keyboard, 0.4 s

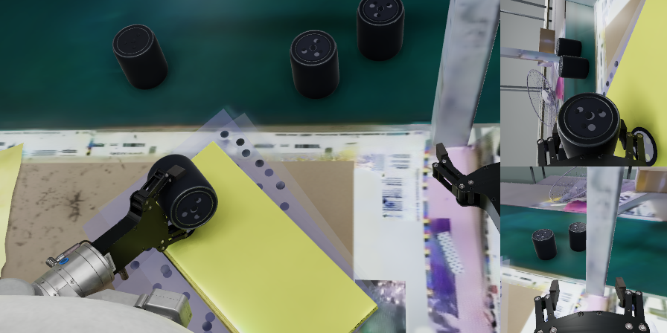R 154 650 373, -20 24 95, 98 -2 21, 71. L -206 742 386, 63 26 73, 2 93 -36, 70. Camera 832, -13 86 49, 99 15 0

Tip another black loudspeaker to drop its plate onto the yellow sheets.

L> a1 f1 s4 i9 e4 j10 x41
